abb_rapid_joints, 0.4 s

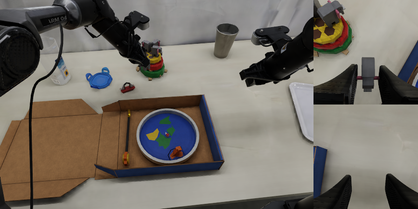R joints 4 81 -49 0 38 -2, 318 -266 165, 41 6 -91, 13 -99 0, 41. L joints -19 123 -100 -29 52 53, 453 46 150, 22 -45 -86, -86 -51 5, 26. Camera -49 37 548, 63 -4 -78, -9 -100 -2
T_ROB_R: MoveAbsJ [4.5,80.6,-48.6,-0.4,37.7,-1.7], vmax, fine, tool0;
T_ROB_R: g_MoveTo 40.6;
T_ROB_L: MoveAbsJ [-19.3,123.0,-100.0,-28.5,51.9,52.5], vmax, fine, tool0;
T_ROB_L: g_MoveTo 25.9;

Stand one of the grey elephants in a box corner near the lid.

T_ROB_R: MoveAbsJ [4.5,80.5,-48.6,-0.5,37.7,-1.7], vmax, fine, tool0;
T_ROB_R: g_MoveTo 41.5;
T_ROB_L: MoveAbsJ [-19.2,114.0,-78.4,-39.2,42.7,71.1], vmax, fine, tool0;
T_ROB_L: g_MoveTo 0.0;
